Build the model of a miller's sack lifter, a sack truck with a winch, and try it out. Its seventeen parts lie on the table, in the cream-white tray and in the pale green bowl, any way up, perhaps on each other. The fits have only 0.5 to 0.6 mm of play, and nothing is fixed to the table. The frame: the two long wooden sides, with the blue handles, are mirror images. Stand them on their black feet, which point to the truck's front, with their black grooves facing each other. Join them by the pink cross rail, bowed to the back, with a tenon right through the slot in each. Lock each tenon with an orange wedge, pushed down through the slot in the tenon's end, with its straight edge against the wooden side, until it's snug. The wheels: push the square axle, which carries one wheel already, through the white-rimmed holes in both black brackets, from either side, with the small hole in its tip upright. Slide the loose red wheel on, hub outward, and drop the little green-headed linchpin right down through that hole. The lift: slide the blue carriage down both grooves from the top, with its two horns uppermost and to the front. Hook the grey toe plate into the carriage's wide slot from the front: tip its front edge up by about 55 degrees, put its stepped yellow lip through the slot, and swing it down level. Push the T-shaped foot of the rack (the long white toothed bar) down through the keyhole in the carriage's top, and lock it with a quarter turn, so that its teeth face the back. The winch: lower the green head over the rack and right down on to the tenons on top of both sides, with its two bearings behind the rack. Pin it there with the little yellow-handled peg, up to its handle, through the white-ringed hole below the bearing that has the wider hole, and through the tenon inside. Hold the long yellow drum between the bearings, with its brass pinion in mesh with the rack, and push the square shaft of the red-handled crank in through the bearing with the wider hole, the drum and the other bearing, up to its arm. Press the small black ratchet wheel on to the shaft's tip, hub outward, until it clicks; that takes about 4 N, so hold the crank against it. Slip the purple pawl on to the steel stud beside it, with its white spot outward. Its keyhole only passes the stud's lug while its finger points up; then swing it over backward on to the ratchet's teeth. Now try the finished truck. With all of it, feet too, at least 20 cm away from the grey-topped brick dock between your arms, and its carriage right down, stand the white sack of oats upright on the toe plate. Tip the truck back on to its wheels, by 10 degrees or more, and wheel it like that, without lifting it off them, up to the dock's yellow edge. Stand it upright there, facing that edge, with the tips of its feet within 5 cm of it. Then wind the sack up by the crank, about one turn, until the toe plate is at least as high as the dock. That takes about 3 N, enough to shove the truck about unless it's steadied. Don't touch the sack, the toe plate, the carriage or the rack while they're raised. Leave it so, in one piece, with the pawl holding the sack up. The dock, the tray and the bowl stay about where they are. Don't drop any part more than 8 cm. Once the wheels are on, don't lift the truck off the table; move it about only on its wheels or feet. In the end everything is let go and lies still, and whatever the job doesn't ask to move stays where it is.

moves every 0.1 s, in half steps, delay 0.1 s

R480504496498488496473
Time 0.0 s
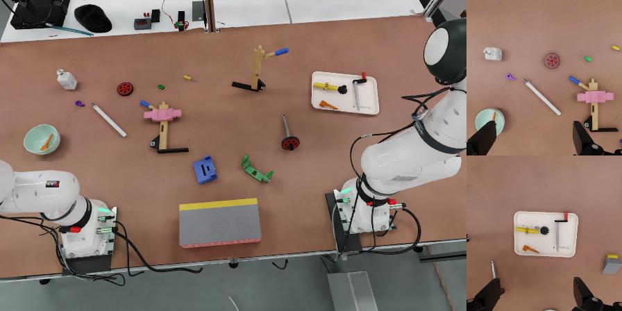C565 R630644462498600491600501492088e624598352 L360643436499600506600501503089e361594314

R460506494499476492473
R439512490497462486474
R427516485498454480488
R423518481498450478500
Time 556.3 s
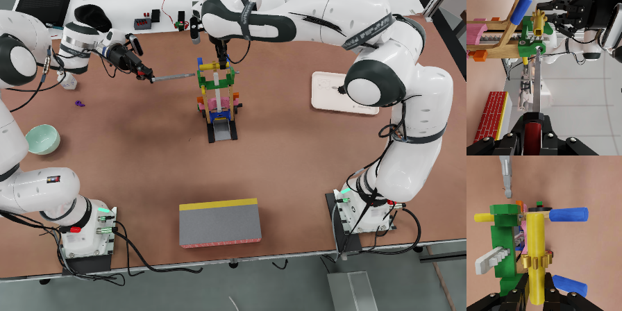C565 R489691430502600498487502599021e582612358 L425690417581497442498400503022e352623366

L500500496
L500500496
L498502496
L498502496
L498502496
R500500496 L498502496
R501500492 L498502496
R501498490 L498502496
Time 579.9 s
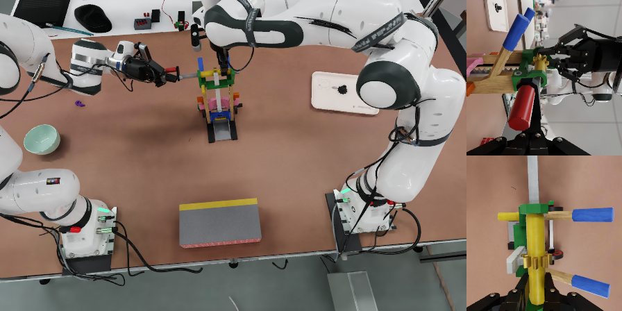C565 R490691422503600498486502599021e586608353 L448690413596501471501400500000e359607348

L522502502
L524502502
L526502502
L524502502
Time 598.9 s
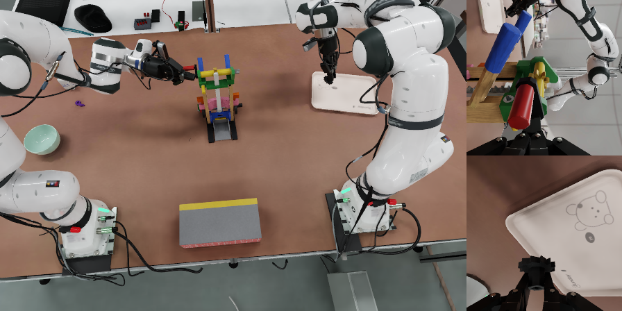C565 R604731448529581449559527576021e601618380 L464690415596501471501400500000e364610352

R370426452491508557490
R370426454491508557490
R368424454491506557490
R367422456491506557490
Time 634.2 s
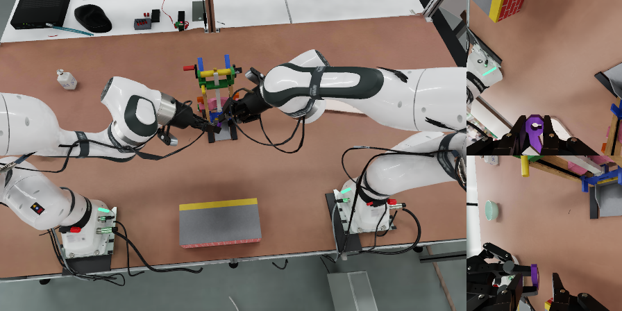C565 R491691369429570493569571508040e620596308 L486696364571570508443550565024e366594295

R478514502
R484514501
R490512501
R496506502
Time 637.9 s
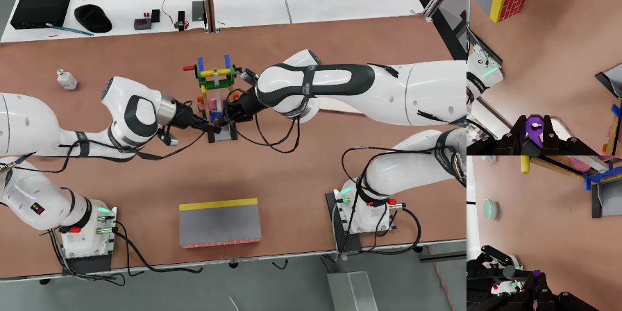C565 R488693369430571492570571507007e617595311 L486696364571570508443550565024e366594295

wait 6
L498500502500500500514
L498500502500500500510
L498500502500500500510
hold
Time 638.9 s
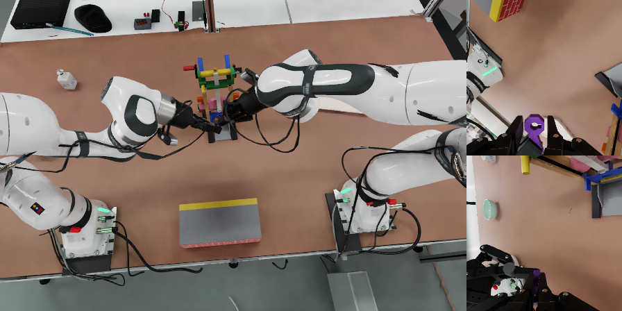C565 R488693369430571492570571507007e617595311 L486696365571570508443550565033e366594295

L500502496
L503502494
L503502494
L503502494
L503502494
L503502494
L503502494
hold
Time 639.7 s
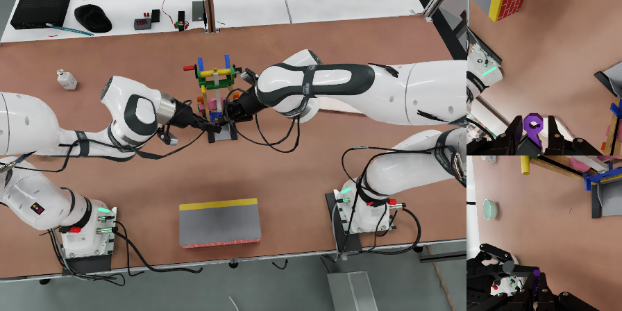C565 R488693369430571492570571507007e617595311 L486696365571570508443550565033e366594295

hold
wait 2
L484486499
L470472497
L456460496
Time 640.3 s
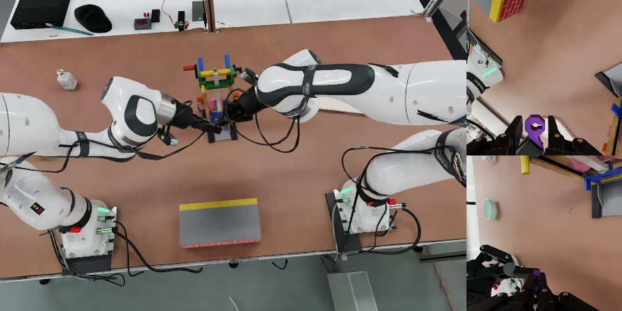C565 R488693369430571492570571507007e617595311 L486696364571570508443550565033e365594294

L442446495
L434440494
L431438490
L443454491
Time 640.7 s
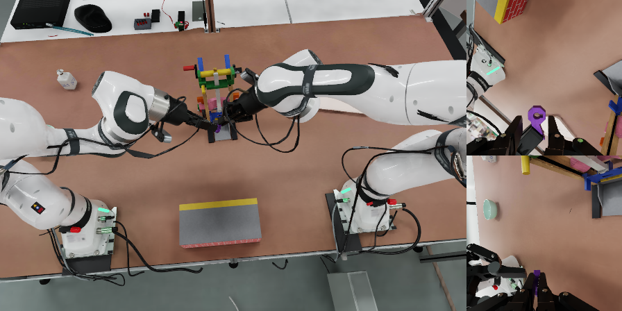C565 R488693369430571492570571507007e617595311 L482691364571570507444551565033e361595289

L457470492
L470482493
L478490498
L482492498
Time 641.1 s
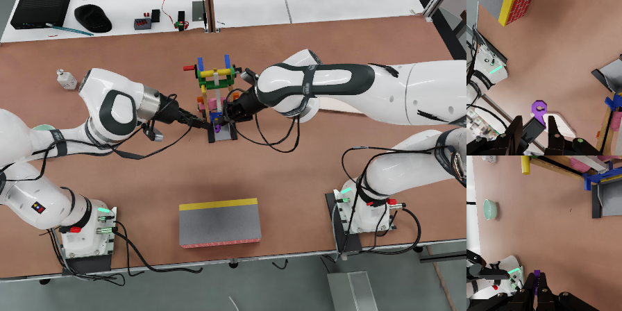C565 R488693369430571492570571507007e617595311 L478687363571570508444550565033e356596282

L486490501
L488492499
L492494499
L496496500
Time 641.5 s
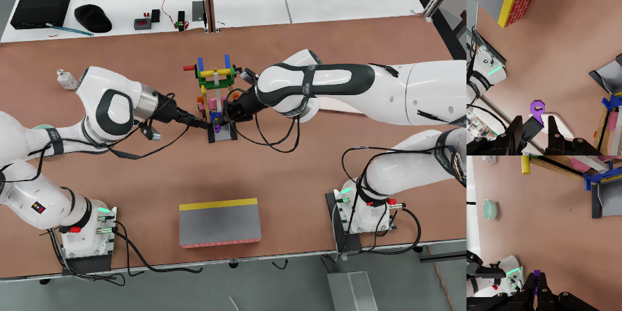C565 R488693369430571492570571507007e617595311 L476686363571570508443550565033e355597281

hold
hold
hold
hold
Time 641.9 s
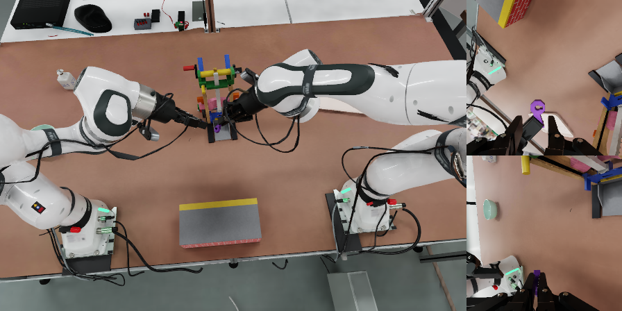C565 R488693369430571492570571507007e617595312 L475686363571570508443550565033e354597280

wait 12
R511494517503496492492 L492504523505502494466
R521488532501490484492 L482508549509504487466
R537478554505488470492 L461512581516508475469
R550468569503488462492 L447520604521510468486
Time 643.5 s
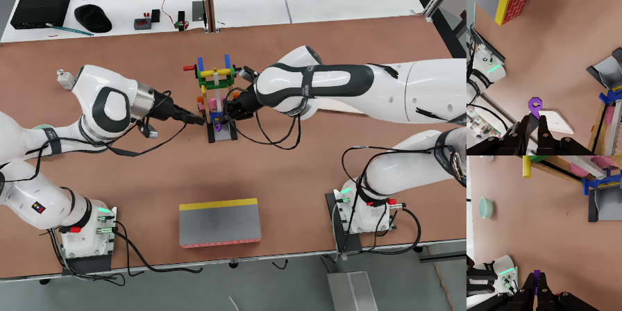C565 R489693372434574492573567513007e617595312 L473685367573568509445550567007e354597282

R560462574508492459492 L434524615523512464500
R564460572512496457492 L431524620526510460500
R564462566518502455492 L433522622526510460500
R567466560524506456492 L435522625526508458500
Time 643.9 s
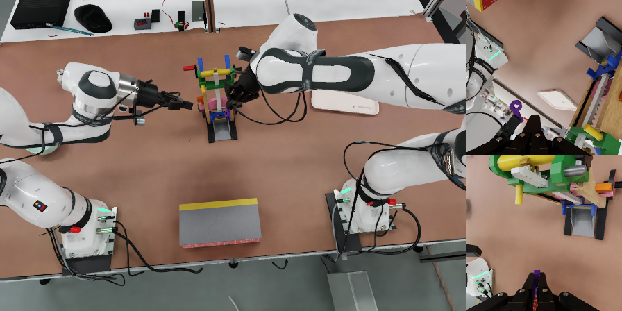C565 R496688384451587494584549522007e615595313 L463688384585552510460550577000e356595290

R565468556530510458492 L444522632521504468500
R567468554534512461492 L455522643516500475500
R572468553537516463492 L494520638509498487500
R576466553541520466492 L529522627507500495500
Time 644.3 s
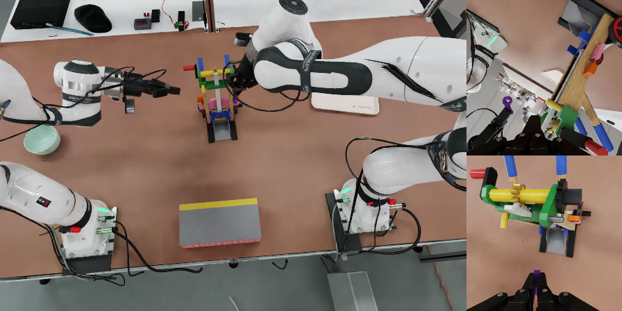C565 R501684395467594509591530528007e613596312 L452690402592537512471548582000e360594304

R578468553545524470492 L558522588
R578468553548524474492 L575518555
R575468557552526479492 L568516526
R575470561556526483492 L559510511
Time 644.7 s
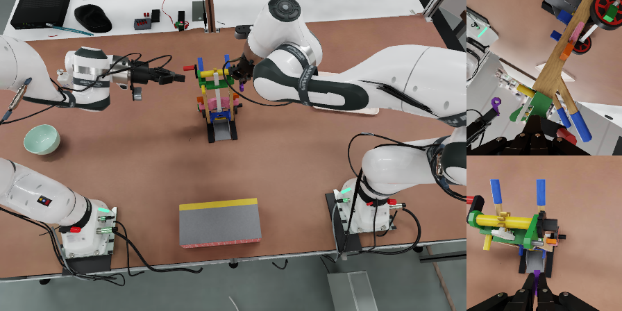C565 R506679403479593529595513527007e610598306 L456692415593535511472548583000e365595317

R569478564559526487492 L547506508
R564480566561526489492 L541506510502494498500
R546490552557524493492 L533506509502492498500
R529498539555524495492 L527508508502492500500
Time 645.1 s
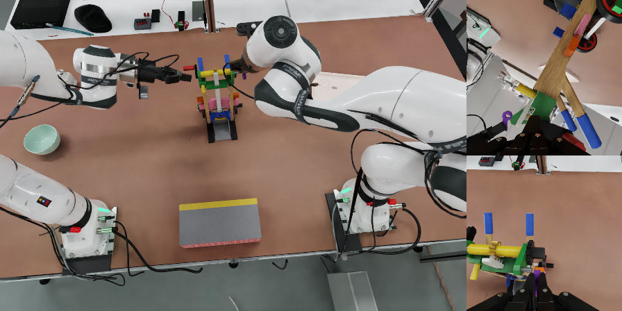C565 R508676411483584552597505522007e606601297 L461692415593535509474548584000e367595320

R512506523541520494492 L521510508502492500500
R503510514529518493492 L519508508502494500500
R515504515519516494492 L519508508502494500500
R519496516514514495492 L519508508502494500500
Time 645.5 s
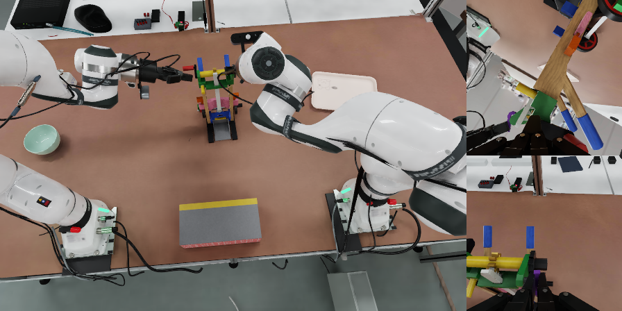C565 R505678413487575565598501519007e599606290 L462692415593535509474548584000e368596321

R521490516512512499492 L518508506502494500500
R521488514510512499492 L514506503
R521490514510512499492 L506504503
R521490512510510499492
